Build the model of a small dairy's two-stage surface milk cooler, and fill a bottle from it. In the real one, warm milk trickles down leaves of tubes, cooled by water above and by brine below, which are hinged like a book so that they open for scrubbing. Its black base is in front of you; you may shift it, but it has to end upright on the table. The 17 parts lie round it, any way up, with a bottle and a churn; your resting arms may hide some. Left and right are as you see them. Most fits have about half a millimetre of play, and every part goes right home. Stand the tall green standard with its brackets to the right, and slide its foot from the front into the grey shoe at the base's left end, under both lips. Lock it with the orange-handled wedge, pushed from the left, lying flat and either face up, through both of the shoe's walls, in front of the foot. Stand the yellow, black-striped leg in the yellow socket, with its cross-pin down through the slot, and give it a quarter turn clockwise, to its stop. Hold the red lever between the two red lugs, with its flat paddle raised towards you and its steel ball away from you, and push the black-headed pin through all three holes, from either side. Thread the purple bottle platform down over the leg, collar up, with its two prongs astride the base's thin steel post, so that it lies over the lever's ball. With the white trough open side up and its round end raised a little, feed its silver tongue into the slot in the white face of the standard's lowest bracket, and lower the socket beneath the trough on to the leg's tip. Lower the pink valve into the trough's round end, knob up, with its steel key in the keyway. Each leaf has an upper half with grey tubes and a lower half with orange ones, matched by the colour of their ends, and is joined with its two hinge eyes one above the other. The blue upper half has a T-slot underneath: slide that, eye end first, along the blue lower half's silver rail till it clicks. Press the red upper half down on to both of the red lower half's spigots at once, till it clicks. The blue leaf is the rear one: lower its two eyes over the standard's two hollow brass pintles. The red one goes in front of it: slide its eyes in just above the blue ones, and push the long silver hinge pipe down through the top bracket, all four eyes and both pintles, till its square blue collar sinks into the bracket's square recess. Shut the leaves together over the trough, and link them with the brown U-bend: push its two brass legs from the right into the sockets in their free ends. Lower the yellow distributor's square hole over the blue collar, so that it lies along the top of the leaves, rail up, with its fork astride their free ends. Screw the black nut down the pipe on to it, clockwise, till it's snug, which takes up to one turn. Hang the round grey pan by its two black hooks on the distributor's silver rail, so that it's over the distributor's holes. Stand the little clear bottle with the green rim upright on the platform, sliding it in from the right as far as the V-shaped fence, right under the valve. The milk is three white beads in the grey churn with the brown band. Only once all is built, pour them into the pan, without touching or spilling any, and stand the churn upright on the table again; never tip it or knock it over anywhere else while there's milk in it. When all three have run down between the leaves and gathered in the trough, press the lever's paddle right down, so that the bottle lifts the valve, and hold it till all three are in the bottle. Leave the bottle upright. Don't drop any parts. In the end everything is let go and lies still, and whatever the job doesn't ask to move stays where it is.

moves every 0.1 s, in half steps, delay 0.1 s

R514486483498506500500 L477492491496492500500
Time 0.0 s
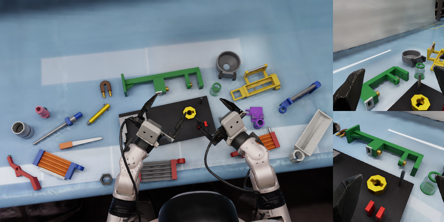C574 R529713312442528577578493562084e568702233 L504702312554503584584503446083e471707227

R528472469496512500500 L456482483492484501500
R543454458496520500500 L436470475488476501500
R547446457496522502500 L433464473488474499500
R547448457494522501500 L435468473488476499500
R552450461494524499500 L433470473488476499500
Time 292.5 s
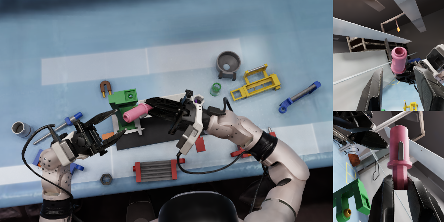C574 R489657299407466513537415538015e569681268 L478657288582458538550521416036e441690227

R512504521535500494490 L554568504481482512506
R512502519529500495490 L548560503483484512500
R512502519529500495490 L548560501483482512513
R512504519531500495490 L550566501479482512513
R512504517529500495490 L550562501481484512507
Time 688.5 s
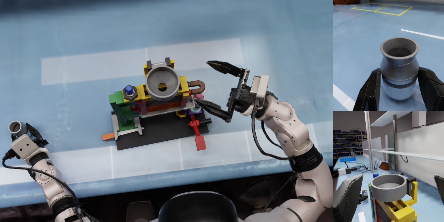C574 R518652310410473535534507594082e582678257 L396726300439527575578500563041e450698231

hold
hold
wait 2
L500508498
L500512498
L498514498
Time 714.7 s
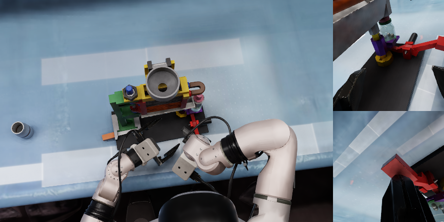C574 R525722289513597521419499558000e553655281 L503721297574528562560516421081e454701225

R496478504
R496480504
R498472502
R498464502
R498446500
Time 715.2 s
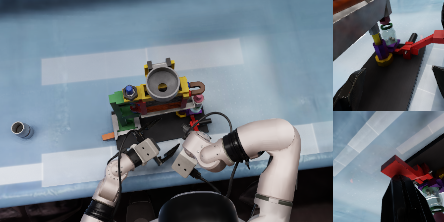C574 R525717290513597521419498558000e554651280 L503721297574528562560516421081e454701225

R496436498
R496434496
R496440496
R496460496
R496480496
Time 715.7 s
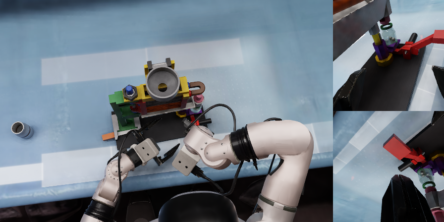C574 R525705291514597522419498558000e556644278 L503721297574528562560516421081e454701225

R496492498
R498494500
R498494500
R498494500
R498494500
hold
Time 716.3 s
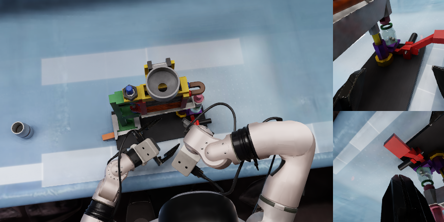C574 R524704290513597521418499558000e557642278 L503721297574528562560516421081e454701225

hold
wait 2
R510494499500500500540
R519488496500500500540
R523484492500498500540
R523486488498498500540
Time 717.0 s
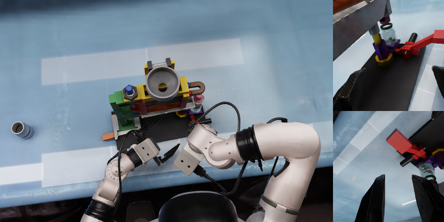C574 R527702290513597521419498559037e559641276 L503721297574528562560516421081e454701225

R523486488498498500539
R523486488498496500524
R523486488498496498509
R523486490
R515492494
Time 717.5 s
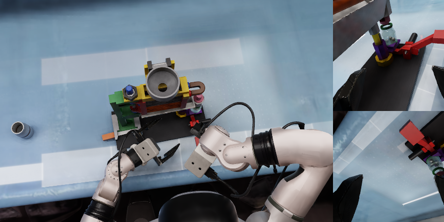C574 R532698288513597521419498559083e565638273 L503721297574528562560516421081e454701225

R507498495e505488492
R500502496e496490498
R502506496
R502508496
R502506498
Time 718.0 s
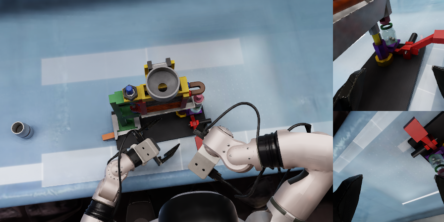C574 R534697288514597521419498559083e567637271 L503721297574528562560516421081e454701225

R502504498
hold
hold
hold
hold
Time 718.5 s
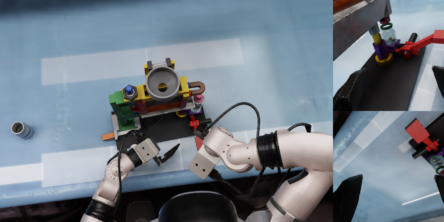C574 R534697288514597521419499558083e566637271 L503721297574528562560516421081e454701225

hold
hold
hold
hold
hold
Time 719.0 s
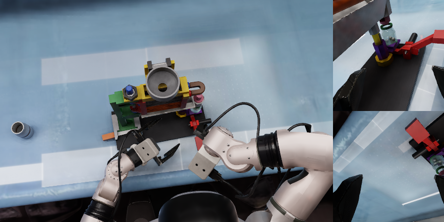C574 R534697288514597521419499558083e566637271 L503721297574528562560516421081e454701225

hold
hold
hold
hold
hold
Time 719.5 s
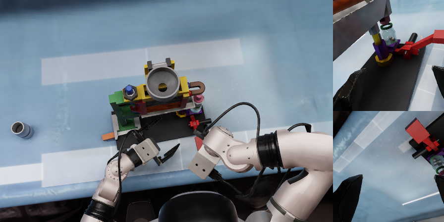C574 R534697288514597521419499558083e566637271 L503721297574528562560516421081e454701225

done
